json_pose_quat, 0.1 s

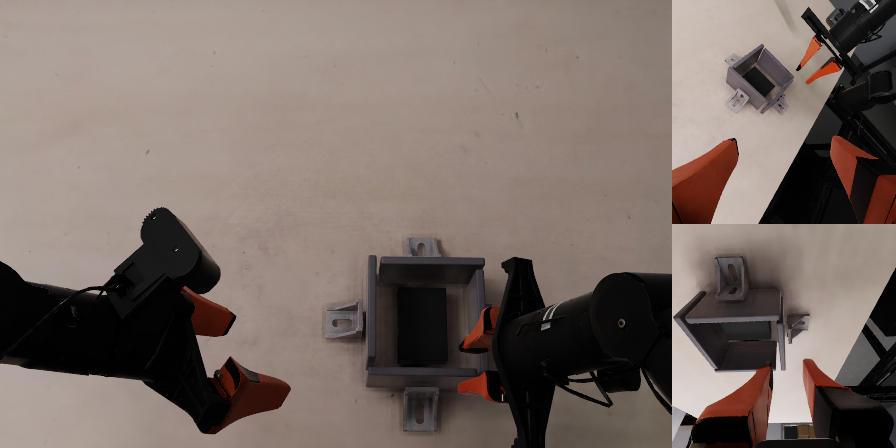R 219 -128 134, 2 42 -91, -100 3 -1, 30. L 210 80 230, 3 -70 -71, -72 -51 47, 91. Camera 60 5 899, 37 0 -93, -1 -100 0
{"right": {"position": [0.219, -0.128, 0.134], "rotation": [0.156, -0.679, 0.702, 0.147], "gripper": 0.030}, "left": {"position": [0.210, 0.080, 0.230], "rotation": [0.345, 0.853, -0.355, 0.162], "gripper": 0.091}}

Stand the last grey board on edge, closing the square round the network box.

{"right": {"position": [0.216, -0.130, 0.136], "rotation": [0.149, -0.682, 0.701, 0.145], "gripper": 0.031}, "left": {"gripper": 0.092}}
